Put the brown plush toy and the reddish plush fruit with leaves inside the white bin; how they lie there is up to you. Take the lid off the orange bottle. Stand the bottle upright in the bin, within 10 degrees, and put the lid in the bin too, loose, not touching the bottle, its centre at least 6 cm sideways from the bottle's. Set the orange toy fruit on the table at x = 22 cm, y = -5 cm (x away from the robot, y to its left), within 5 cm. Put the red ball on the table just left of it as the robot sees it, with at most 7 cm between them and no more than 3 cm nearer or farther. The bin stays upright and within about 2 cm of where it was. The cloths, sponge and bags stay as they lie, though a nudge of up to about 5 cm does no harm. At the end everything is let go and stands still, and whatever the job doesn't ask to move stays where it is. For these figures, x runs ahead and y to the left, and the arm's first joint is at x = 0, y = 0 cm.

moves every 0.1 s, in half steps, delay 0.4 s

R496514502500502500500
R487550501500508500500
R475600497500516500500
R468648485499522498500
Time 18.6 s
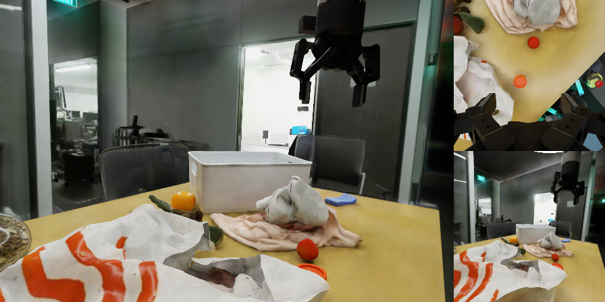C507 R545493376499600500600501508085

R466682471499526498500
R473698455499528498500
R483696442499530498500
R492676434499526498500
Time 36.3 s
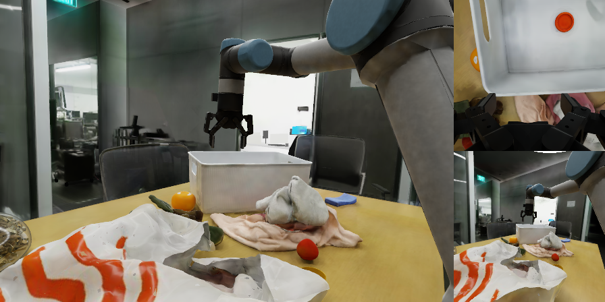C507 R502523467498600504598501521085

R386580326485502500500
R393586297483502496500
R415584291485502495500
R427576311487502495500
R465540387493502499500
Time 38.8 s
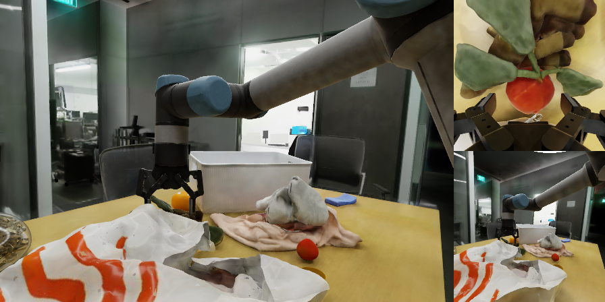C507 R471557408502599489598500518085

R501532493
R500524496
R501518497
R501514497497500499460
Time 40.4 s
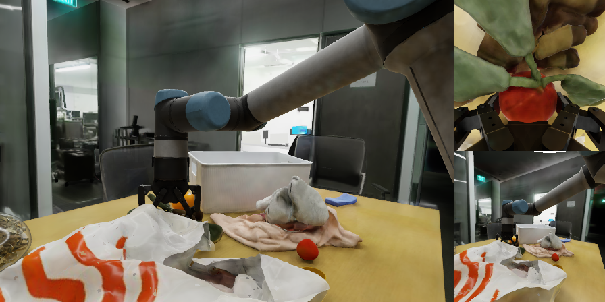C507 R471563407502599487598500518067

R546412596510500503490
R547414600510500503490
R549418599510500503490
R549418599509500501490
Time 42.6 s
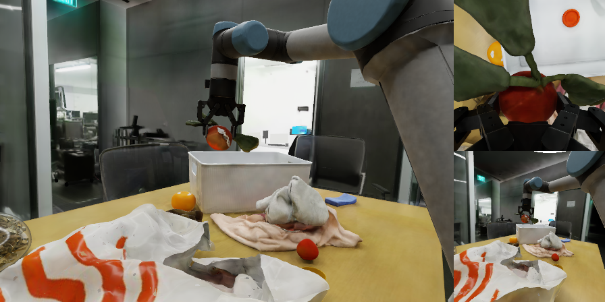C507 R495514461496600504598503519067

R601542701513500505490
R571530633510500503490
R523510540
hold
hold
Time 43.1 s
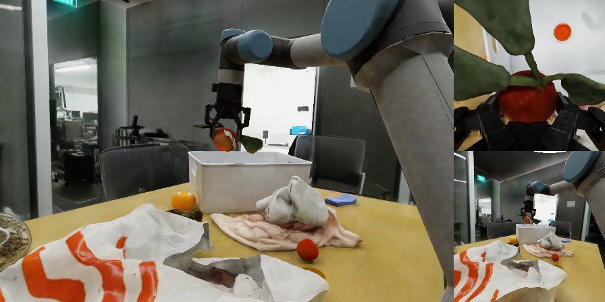C507 R503517477495600508598503519067

R497498499
R497498499
hold
hold
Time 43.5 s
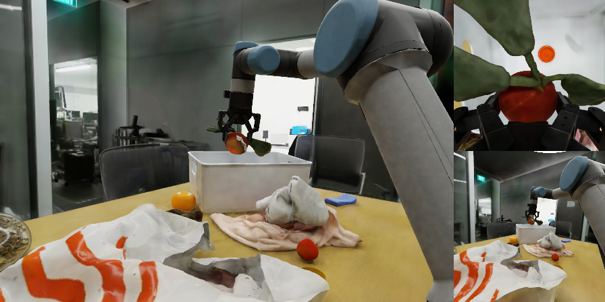C507 R509520488495599510598503519067

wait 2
R491570506493500499490
R487706510481500490490
R488764503478500488490
R495682498485500489490
R500560496496500495490
R500506500
R502506499
R503504501
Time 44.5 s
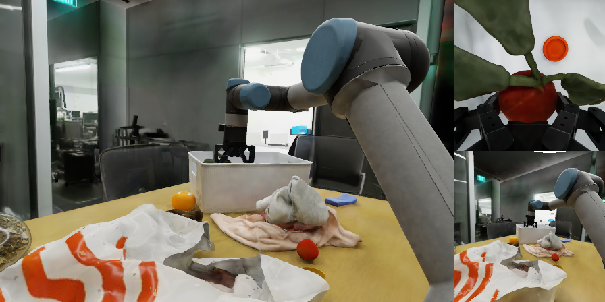C507 R507550488499600501598501519067

R503504501
hold
hold
hold
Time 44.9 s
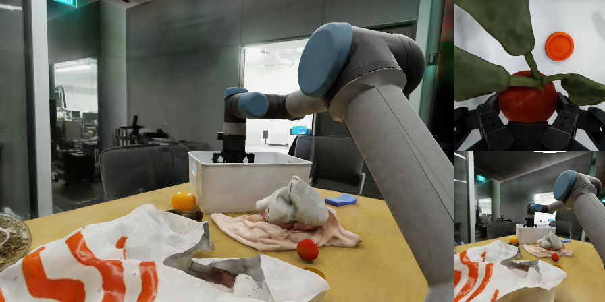C507 R507554488500600500598500519067

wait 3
R500512500
R500524500
R500534500
R500536500498500501490
R499530498
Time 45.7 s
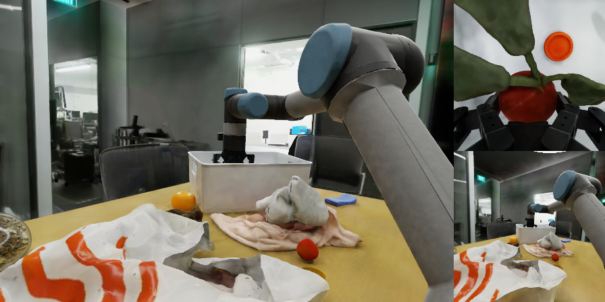C507 R507555488501600500598499519067

R499522498
R499516498
R500510500501500502518
R500506500501500502518
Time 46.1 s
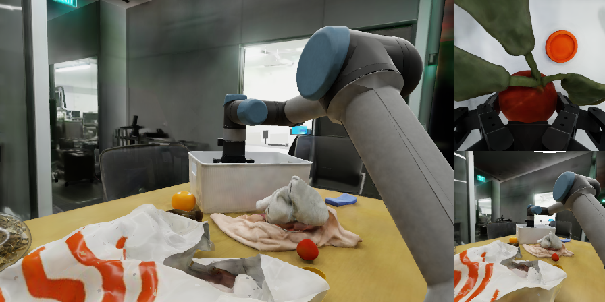C507 R507560488501600500598499519067

R500500500499500503518
R499496498498500501512
R499482498
R500470500
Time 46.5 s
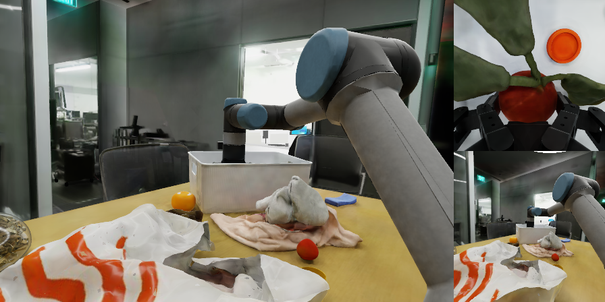C507 R507562488501600500598499519070

R497442499501512502500
R496422495501522502500
R491402484501536502500
R486396476501540502500
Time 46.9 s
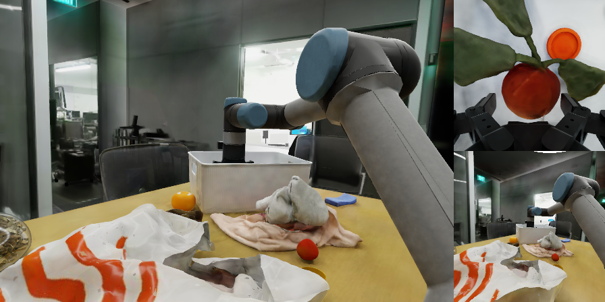C507 R507561488501600499598500519085

R479394463501546502500
R476396456501544502500
R469402446501544502500
R467404440501544502500
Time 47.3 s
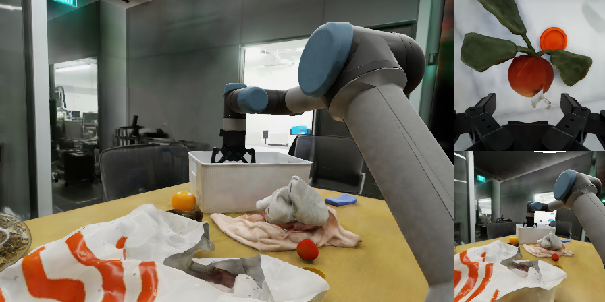C507 R507549487501600499600499504085

R466416438501544502500
R468424442501544502500
R478454462501528502500
R489474483501514502500
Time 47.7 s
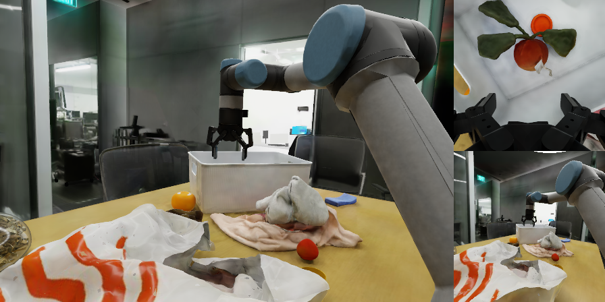C507 R503532479501600499597499476085

R498492496
R497492497
R498494496
R497494499
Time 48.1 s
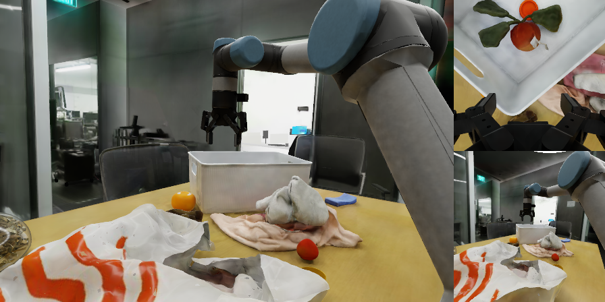C507 R498522470501600499589499455085

R499496498
hold
hold
hold
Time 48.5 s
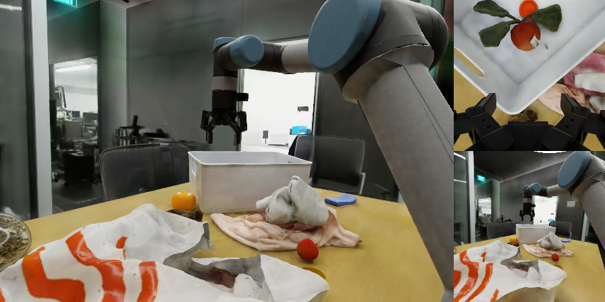C507 R498521470500600499589499454085

hold
R478514483
R422554437500502500500
R357604366502506499500
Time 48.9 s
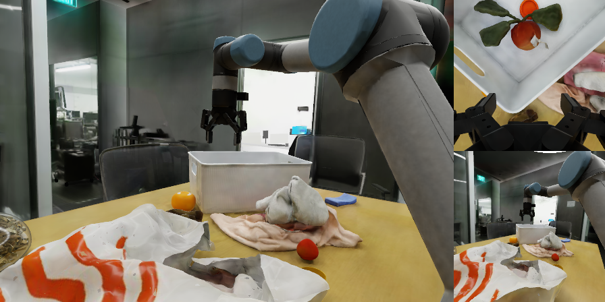C507 R498521470500600499589500454085

R317644300502510499500
R378598353502506499500
R397596343500506500500
R418588346500506500500
R419594332500506500500
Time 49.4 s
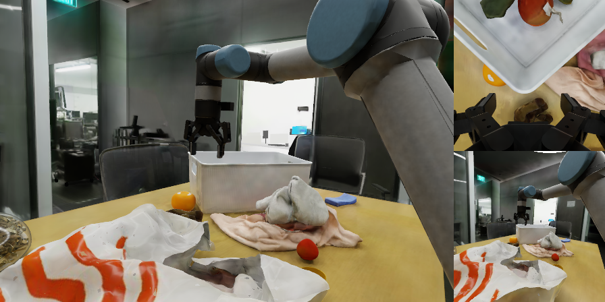C507 R482533455500600499588500452085

R462542418
R491510478
hold
hold
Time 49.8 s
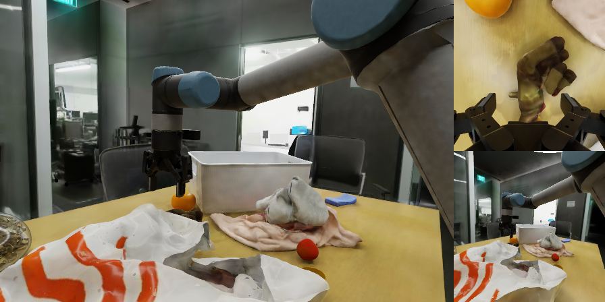C507 R462552426500600499586500449085

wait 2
R502512499499500498489
R502524499499500498489
R502534499499500498491
R502538499
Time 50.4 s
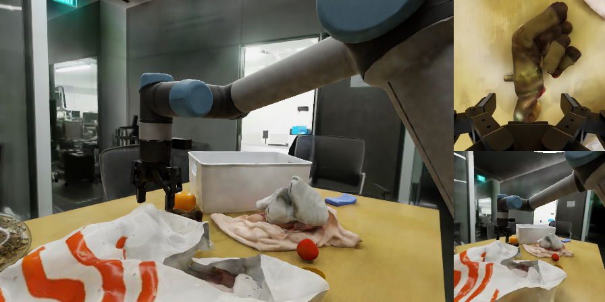C507 R459555419500600500585500448085

R502540499
R502540499
R502540499
R502536499
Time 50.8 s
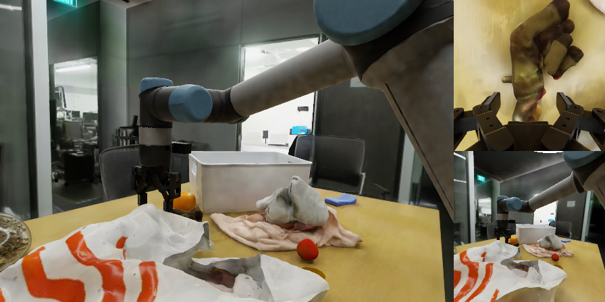C507 R459557419500600499585500448074

R502530499
R501522502
R501514502501502497460
R502510499501502497460
